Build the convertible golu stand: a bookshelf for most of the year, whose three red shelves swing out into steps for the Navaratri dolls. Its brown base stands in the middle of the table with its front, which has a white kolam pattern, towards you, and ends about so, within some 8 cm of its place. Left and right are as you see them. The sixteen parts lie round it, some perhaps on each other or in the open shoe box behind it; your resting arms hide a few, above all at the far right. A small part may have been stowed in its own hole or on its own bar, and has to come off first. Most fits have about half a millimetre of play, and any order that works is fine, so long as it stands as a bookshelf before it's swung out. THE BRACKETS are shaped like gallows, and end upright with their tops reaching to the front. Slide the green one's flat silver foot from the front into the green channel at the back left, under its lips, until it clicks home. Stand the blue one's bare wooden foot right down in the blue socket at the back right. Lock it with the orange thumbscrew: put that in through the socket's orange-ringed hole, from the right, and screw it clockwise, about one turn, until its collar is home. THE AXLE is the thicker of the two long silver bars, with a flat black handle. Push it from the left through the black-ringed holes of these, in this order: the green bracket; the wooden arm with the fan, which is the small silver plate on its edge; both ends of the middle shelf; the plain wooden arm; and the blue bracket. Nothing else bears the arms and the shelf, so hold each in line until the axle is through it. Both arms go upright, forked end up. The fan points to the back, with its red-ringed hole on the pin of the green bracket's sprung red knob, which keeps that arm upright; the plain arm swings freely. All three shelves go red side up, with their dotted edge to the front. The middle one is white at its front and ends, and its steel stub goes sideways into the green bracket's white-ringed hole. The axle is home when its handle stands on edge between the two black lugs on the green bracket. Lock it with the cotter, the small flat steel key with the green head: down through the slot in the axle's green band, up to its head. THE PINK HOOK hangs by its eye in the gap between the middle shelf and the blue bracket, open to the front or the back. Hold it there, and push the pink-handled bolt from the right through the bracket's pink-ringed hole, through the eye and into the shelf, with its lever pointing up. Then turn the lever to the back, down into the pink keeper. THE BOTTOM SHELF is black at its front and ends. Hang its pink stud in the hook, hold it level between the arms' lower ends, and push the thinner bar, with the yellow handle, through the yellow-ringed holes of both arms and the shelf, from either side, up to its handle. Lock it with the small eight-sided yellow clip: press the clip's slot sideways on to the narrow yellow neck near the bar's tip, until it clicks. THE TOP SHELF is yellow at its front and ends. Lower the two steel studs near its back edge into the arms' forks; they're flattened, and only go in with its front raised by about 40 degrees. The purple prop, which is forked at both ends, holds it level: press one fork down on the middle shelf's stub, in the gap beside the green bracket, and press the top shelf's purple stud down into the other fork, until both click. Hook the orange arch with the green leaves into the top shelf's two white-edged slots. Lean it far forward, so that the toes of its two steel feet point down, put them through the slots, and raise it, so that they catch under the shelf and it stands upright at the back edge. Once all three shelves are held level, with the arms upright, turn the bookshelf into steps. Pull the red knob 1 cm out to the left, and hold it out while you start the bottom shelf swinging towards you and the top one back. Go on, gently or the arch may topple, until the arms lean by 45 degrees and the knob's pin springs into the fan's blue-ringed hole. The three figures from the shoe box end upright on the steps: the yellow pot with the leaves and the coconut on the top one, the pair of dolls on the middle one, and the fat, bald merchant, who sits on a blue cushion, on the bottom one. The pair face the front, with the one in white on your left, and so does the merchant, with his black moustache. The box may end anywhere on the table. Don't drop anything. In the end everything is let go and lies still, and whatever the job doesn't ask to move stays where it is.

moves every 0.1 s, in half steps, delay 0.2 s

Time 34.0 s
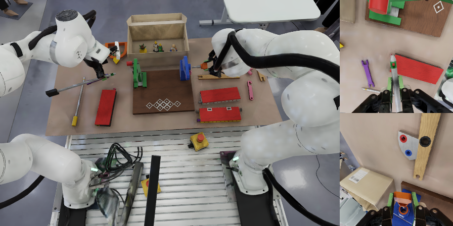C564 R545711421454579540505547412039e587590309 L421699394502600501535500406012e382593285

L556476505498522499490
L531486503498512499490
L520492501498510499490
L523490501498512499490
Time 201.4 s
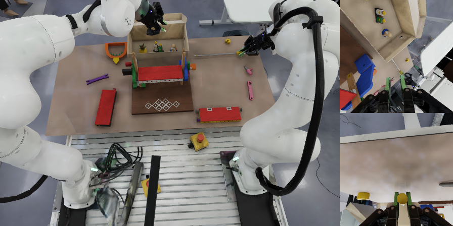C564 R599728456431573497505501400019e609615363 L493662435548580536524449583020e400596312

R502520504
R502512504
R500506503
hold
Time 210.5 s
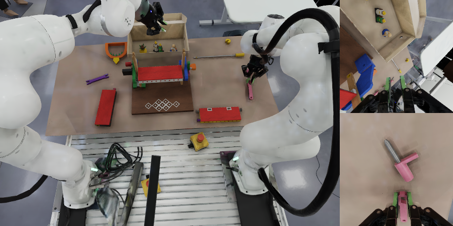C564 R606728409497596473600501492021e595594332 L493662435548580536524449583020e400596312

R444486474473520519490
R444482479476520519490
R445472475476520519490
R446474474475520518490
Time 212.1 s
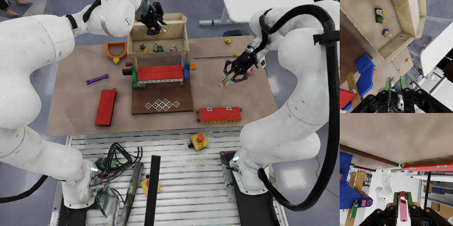C564 R561705389429542443568520429021e597597339 L493662435548580536524449583020e400596312

R445476475477522518490
R445478475477520518490
R467484483487512510490
R472484487489510509490
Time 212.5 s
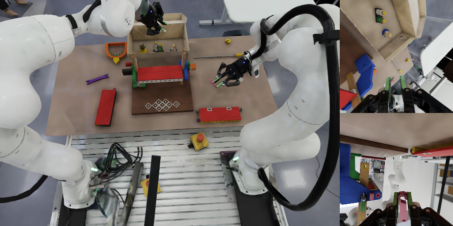C564 R550701385416522450554514417021e597597340 L493662435548580536524449583020e400596312

R471482488487512510490
R464482481484514513490
R479492488492508506490
R485490493495506506490
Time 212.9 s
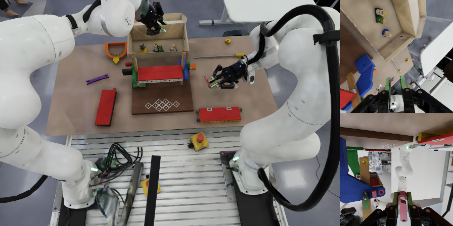C564 R543698382411510456545509411021e597597340 L493662435548580536524449583020e400596312

R485488493493506505490
R482490487492506506490
R485492490496504505490
R485490493496504505490
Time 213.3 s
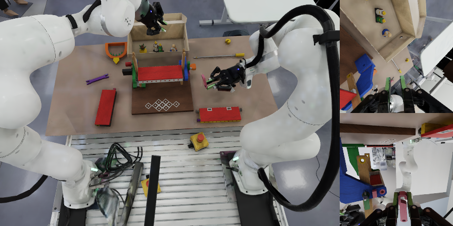C564 R540697380408504460540505409021e597597339 L493662435548580536524449583020e400596312

R486490491495504503490
R485490490493506505490
R490490494496504505490
R495494496
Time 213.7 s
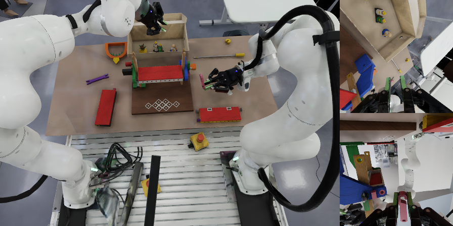C564 R537696379407499463537503407021e596597339 L493662435548580536524449583020e400596312

R500496497
hold
R500496497
R500496497
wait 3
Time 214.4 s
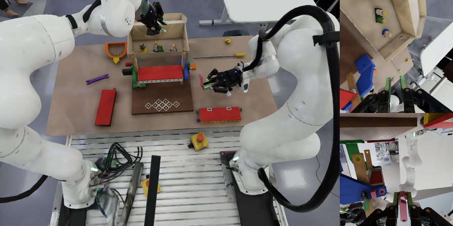C564 R536695379407497464536502407021e596597339 L493662435548580536524449583020e400596312

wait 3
L510496472507502511500
L518492444512504520500
L518488437513502519500
L512490442515502520500
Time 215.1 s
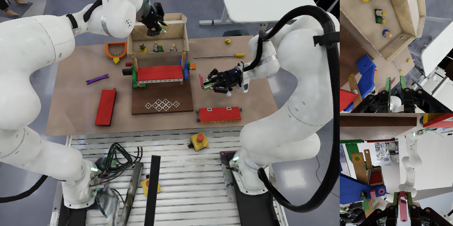C564 R536695379407497464536502407021e596597339 L494662432545581537528448581020e400595310

L509494445515504523500
L518492444512502520500
L512488442512502520500
L512492445515502523500
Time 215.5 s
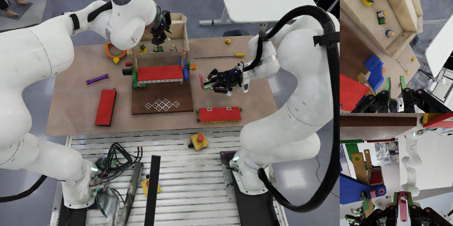C564 R536695379407497464536502407021e596597339 L499659419534583544538445574020e399594302

L516492443513502522500
L513490443513502522500
L512490445515502523500
L515492445513502519500
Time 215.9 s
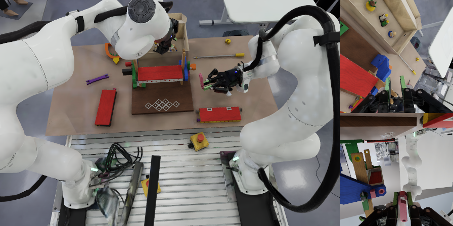C564 R536695379407497464536502407021e596597339 L502657407523583551549445568020e399593295

L515488442513502522504
L512490445515504523500
L515490448515502520500
L515488445513502519500
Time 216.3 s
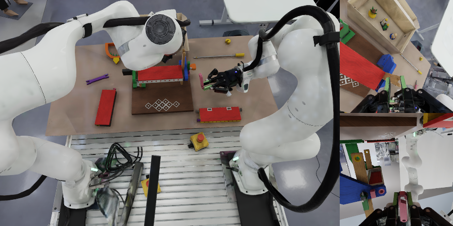C564 R536695379407497464536502407021e596597339 L505655396512580559559447560023e400593290

L514488446515502523500
L516492446512502520500
L518490444512502520500
L518490447513504522500
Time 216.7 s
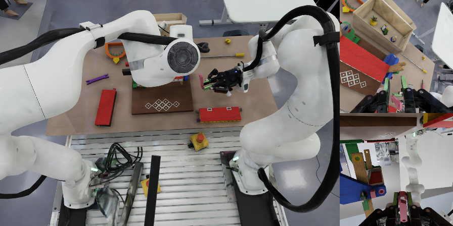C564 R536695379407497464536502407021e596597339 L509653384502575566569451553024e401594286

L518490447515502520500
L519492443516502521500
L521496447515504526500
L520498457512502520500
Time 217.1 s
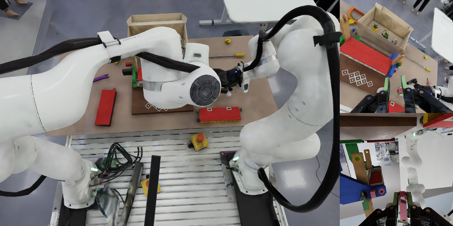C564 R536695379407497464536502407021e596597339 L513651372494568573577457547024e404594287

L524508468513502519500
L532522474517504527500
L542546481518504525505
L543554499513502519505
